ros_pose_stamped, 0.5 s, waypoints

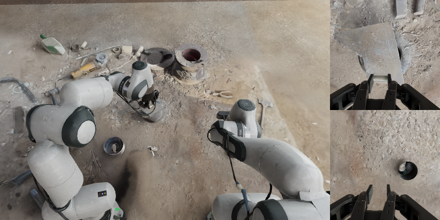R 333 -300 173, -3 3 -100, 0 -100 -3, 34. L 570 104 164, 5 -6 -100, 67 -74 7, 35. Camera -95 -26 1170, 53 4 -85, 4 -100 -2
right_pose: {position: {x: 0.3334, y: -0.3001, z: 0.1728}, orientation: {x: -1.000, y: 0.000, z: 0.015, w: 0.013}}
right_gripper: {position: 0.0345}
left_pose: {position: {x: 0.5698, y: 0.1040, z: 0.1641}, orientation: {x: 0.933, y: 0.358, z: 0.012, w: 0.035}}
left_gripper: {position: 0.0346}

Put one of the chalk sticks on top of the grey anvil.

right_pose: {position: {x: 0.3335, y: -0.3001, z: 0.1728}, orientation: {x: -1.000, y: -0.001, z: 0.015, w: 0.013}}
right_gripper: {position: 0.0346}
left_pose: {position: {x: 0.5851, y: 0.1056, z: 0.1337}, orientation: {x: 0.928, y: 0.370, z: 0.010, w: 0.039}}
left_gripper: {position: 0.0003}
